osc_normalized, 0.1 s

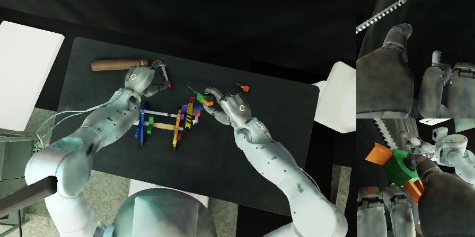R 509 -63 314, 25 82 -52, -90 0 -43, 24, tips -48 -80 198, -46 -112 198, -27 -79 96, -7 -82 91, 12 -87 82. L 577 97 261, 35 -52 -78, 93 32 20, 54, tips -57 63 197, -55 128 197, -26 78 96, -7 82 92, 11 86 82. Camera 381 10 1287, 4 1 -100, 16 -99 0

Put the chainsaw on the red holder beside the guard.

[-0.044, 0.045, 0.014, -0.027, -0.014, 0.058, 1.00, 0.000, 0.000, 0.000, 0.000, 0.000, 0.000, 0.000, 0.000, 0.000, 0.000, 0.000, 0.000, 0.000, 0.000, 0.000, 0.000, 0.000, 0.000, 0.000, 0.000, 0.000, -0.19, 0.000, 0.000, 0.000, 0.000, 0.000, 0.000, 0.000, 0.000, 0.000, 0.000, 0.000, 0.000, 0.000, 0.000, 0.000]
